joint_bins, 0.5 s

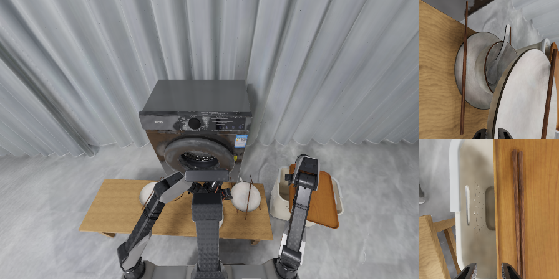R joints -28 117 -87 39 12 -8, 350 -500 447, 0 0 -100, -33 -95 0, 17. L joints -54 128 -77 -15 -7 -54, 280 -122 446, 11 -70 -71, 8 -70 71, 5. Camera -90 -29 1393, 66 2 -75, 0 -100 -3

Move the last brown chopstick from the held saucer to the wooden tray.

153 93 148 139 119 151 52 128 128 128 128 128 128 0
